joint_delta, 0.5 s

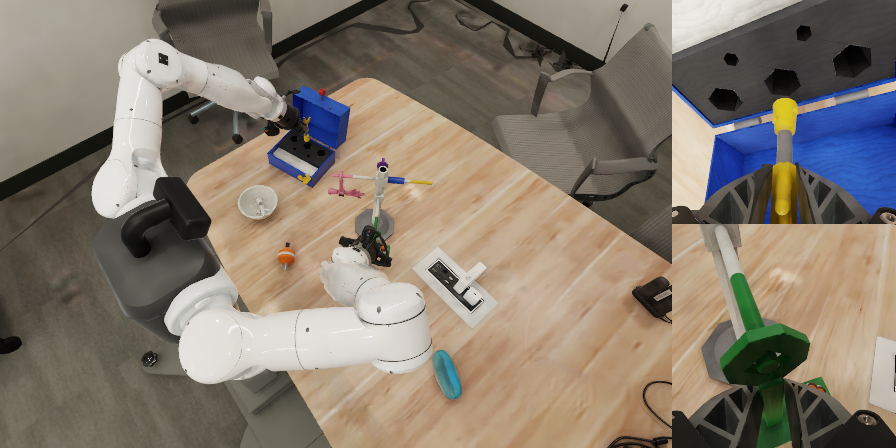R joints 23 -54 -60 -121 114 -19 -36, 453 -81 139, 70 33 -64, 42 -91 0, 14. L joints -36 -44 81 -84 48 -11 -1, 554 393 147, 57 -1 -82, 4 100 1, 13. Camera 44 -447 1146, 31 41 -86, 79 -61 0

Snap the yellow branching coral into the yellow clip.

R490486514517512505503493 L500500500500500500500494
